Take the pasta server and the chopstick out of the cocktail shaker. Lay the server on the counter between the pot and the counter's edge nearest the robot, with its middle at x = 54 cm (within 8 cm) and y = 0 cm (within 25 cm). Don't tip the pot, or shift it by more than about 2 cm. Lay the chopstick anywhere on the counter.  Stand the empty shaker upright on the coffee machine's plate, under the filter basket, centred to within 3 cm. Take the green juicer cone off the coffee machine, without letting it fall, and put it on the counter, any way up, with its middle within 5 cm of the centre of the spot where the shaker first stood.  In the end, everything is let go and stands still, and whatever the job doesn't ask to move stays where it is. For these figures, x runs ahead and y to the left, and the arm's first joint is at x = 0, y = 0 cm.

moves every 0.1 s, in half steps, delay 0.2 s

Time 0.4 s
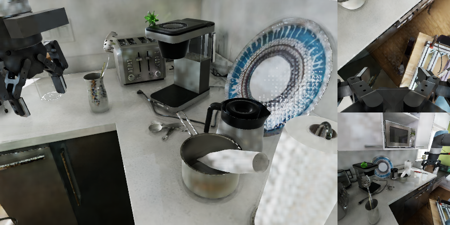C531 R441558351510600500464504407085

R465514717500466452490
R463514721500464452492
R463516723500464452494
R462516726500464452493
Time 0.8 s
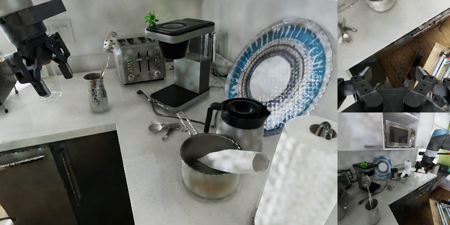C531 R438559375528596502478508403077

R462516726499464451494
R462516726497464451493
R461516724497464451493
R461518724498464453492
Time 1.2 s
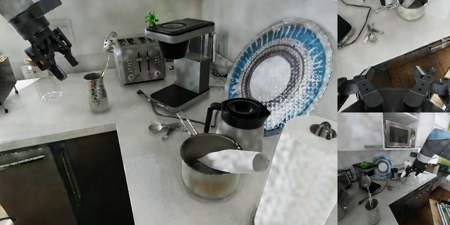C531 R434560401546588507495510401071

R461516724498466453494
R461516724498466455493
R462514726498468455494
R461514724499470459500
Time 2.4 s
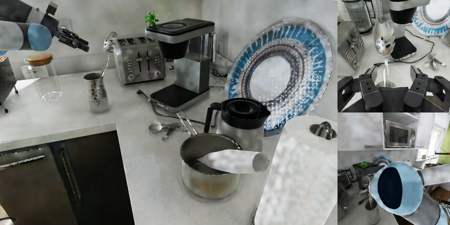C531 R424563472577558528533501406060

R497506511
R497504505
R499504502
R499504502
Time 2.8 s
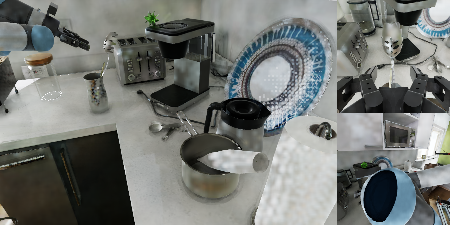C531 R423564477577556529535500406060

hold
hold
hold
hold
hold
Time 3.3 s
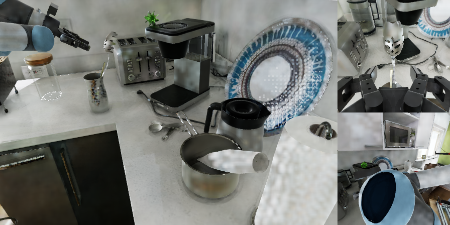C531 R423564478577556529535500406060

hold
R514512505500500500492
R525524510500500500492
R546544519500498500478
R563558526500498500478
R569564527500498500479
R571564526500500500482
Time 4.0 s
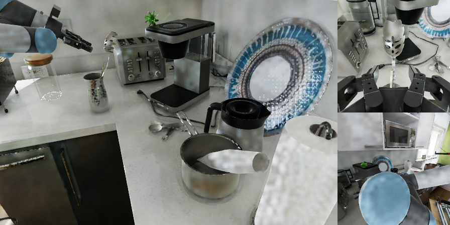C531 R425567479577556529535500406053

R571560524500500500490
R568554523500500500495
R560544521
R550534517
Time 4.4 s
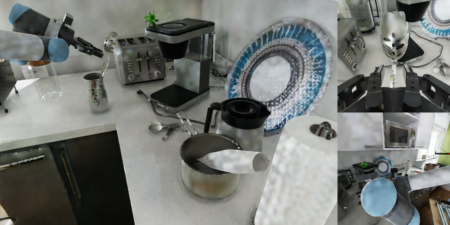C531 R433574482577556529536500407034

R534524511502500499467
R522514506502500499468
R513508503502500499468
R507502502
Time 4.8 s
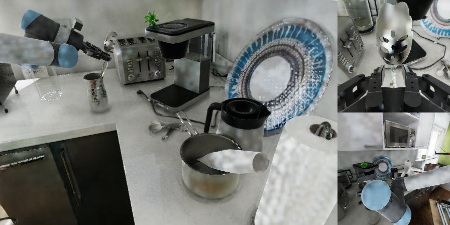C531 R439578484577556529536499407032

R504502501500500500479
R504500501500500500487
R502500499500500500488
R502500499500500500488
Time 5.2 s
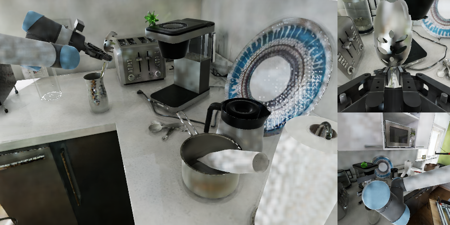C531 R440579485577556530536500407012

R509478502
R516454506
R528420511
R537390513
R541364514
R543346513
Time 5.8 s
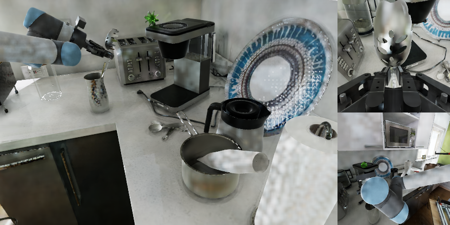C531 R442576486577556529536500407012

R543322513
R541304514
R544296494503506503490
R549294474504512507490
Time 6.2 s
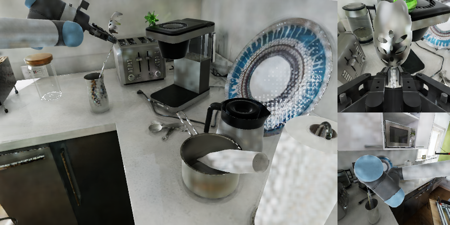C531 R448559488577556529536500407012

R553350419512528520490
R558404370516542529490
R558466331521552538490
R556510307522558542490
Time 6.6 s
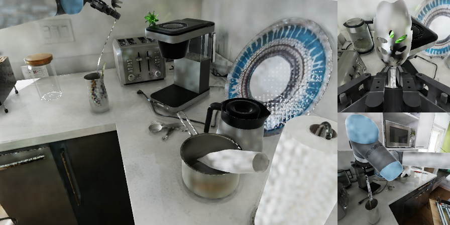C531 R454537485577559526531502405012

R553548299522560544490
R551576300522560544490
R547598305522558542490
R546612311522558542490
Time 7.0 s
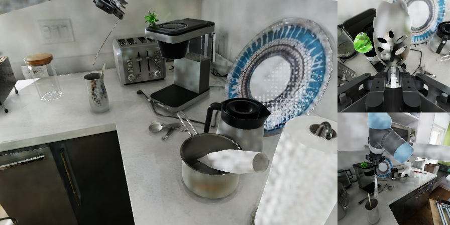C531 R462536464571569515507514401012

R543622314522558542490
R542628319522558542490
R541632321522558542490
R541634321522558544490
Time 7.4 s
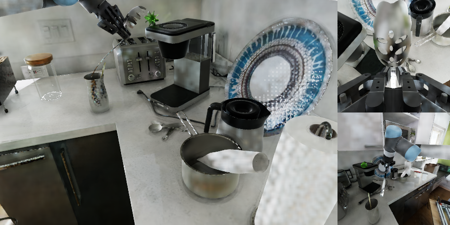C531 R468549442560580506480522404012

R541634323522560544490
R539634324522560544490
R539632324522560544490
R539632324522560544490
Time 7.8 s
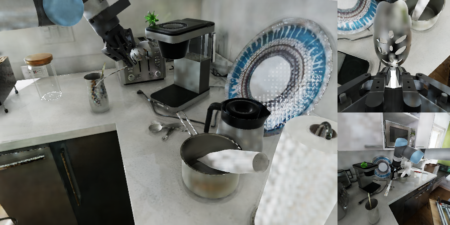C531 R474566420545589501454524414012

R539632324522560544490
R540632326522560544490
R540632326522558544490
R540632327522558542490
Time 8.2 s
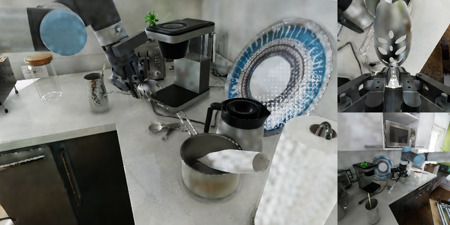C531 R480582399528596500430520431012

R539636332521556540490
R539640336519554538490
R532636359517544533490
R525632379514536527490
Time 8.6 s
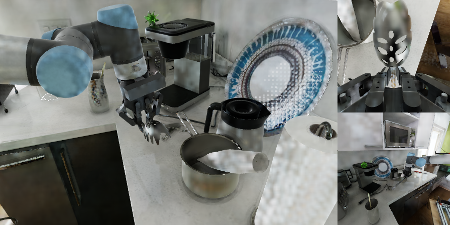C531 R486598379512599504413512452012

R518626406510526522490
R515620425509520516490
R510618444505514511490
R509616456504508507490
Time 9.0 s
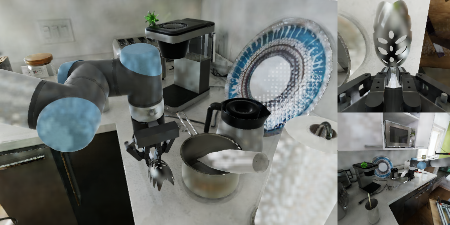C531 R490613363501600509406504467012

R504600470501506504490
R503584479
R499558488
R498536492
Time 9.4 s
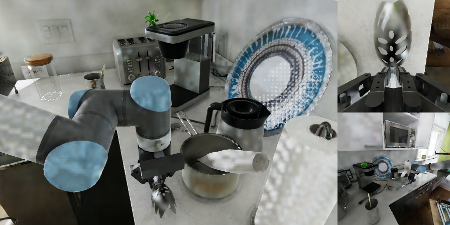C531 R491627357498599511404501471012

R497522495
R495512497
R496506499
R496504499
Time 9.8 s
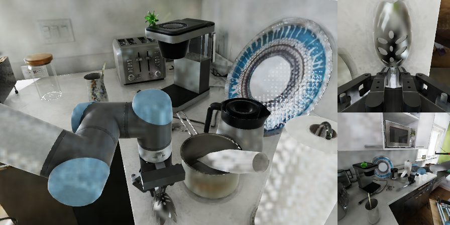C531 R492632356498599511404501472012

R496502501
hold
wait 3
R500500500500500500522
R500500500500500500522
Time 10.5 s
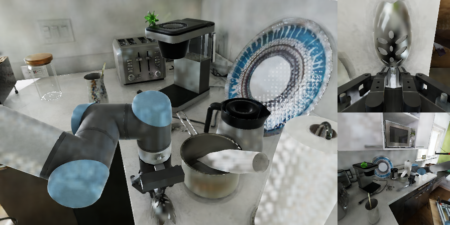C531 R491633356498599511404501472012

R500500500500500500522
R500500500500500500522
R500500500500500500516
hold
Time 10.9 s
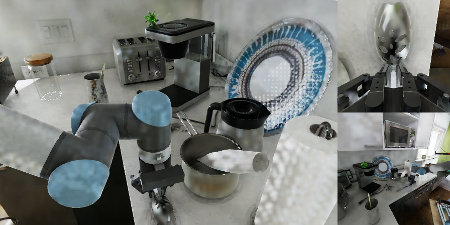C531 R491633356498599511404501472025

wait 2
R500474500
R500450500
R494410510501496498511
R487376520500492492511
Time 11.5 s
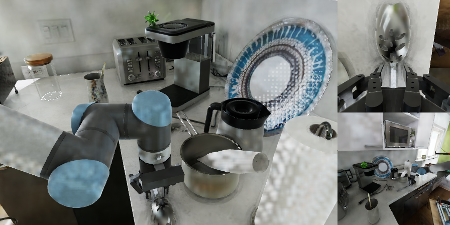C531 R491632356497599511404500472034

R464370559499476480513
R441374595495462466513
R420390625494448454507
R405408646492438446500
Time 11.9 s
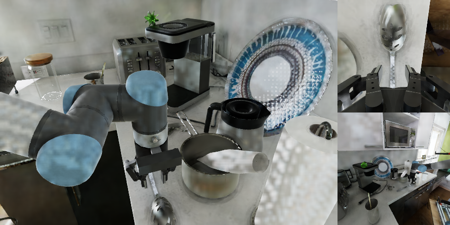C531 R489621359500599511405503468043

R399420654493434442500
R395428657492432440500
R395434657492430440500
R395436655492430438500
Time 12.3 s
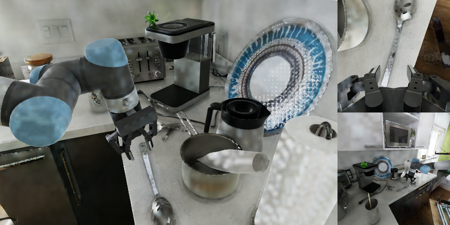C531 R479609375518598510418520447048

R395438655492430438505
R397438654493430438505
R397438654493428438507
R395436655493428438507
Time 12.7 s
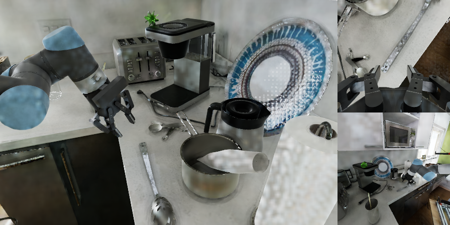C531 R467602394538591514444535425049

R393436655492428438505
R391436658492430438500
R390434660492430438500
R387436665492430438500
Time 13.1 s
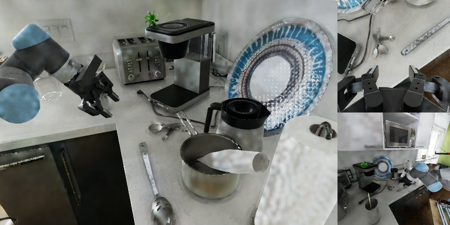C531 R456596411553582524474542413055

R385438674492430440500
R385440680492430440500
R387444688493432442500
R391446693495434443500
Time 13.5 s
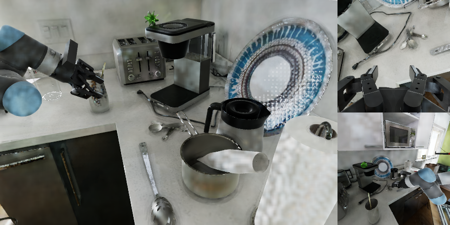C531 R441587433563566541516540410057

R402454680495442450500
R412462667496450454500
R432470632496462464500
R449478601497470474500
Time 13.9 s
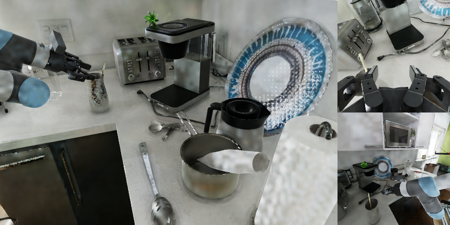C531 R428581455563553556548530418057

R468486567500482484500
R482490540499488490500
R491492521500494494500
R497494511
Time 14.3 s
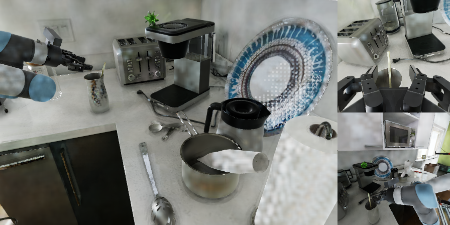C531 R421579468561546564562522425057

R498496507
R499496504
R501496504
hold
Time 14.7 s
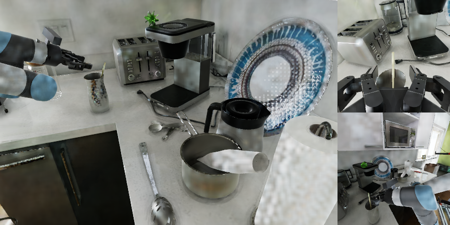C531 R421578470561545565564520426057

hold
hold
hold
hold
